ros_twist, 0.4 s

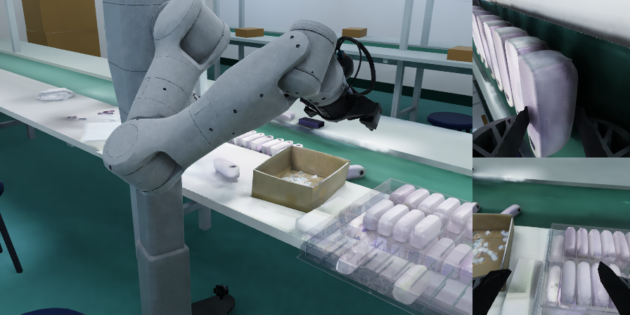R 252 -403 287, 74 30 -60, 38 -92 1, 82. L 413 423 11, 55 -65 -53, -16 54 -83, 43. Camera -390 -1051 557, 46 81 -36, 87 -50 0

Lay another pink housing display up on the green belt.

right_twist: {linear: {x: 0.000, y: 0.000, z: 0.000}, angular: {x: 0.00, y: 0.00, z: 0.00}}
right_gripper: {position: 0.082}
left_twist: {linear: {x: 0.000, y: 0.002, z: 0.006}, angular: {x: 0.00, y: 0.00, z: 0.00}}
left_gripper: {position: 0.058}
